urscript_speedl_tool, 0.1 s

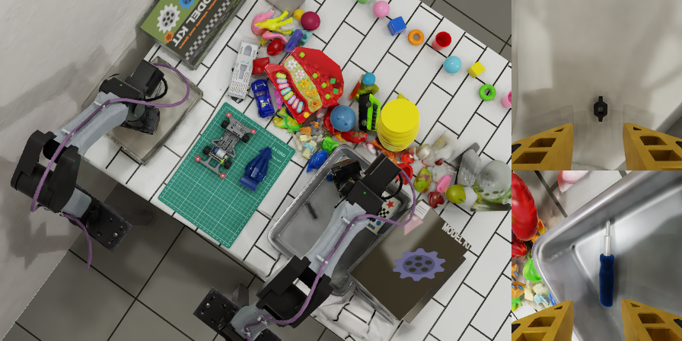R 232 1361 120, -3 94 35, 36 33 -87, 31. L -263 1390 255, -2 100 -3, 96 1 -27, 32. Camera 1422, 1 100 10, 100 -1 0

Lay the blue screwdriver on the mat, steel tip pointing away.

speedl(in_tool([-0.001, 0.001, 0.030, 0.00, 0.00, 0.00]), a=5) # right
rq_move(167) # right
speedl(in_tool([-0.002, -0.002, 0.025, 0.00, 0.00, 0.00]), a=5) # left
rq_move(170) # left
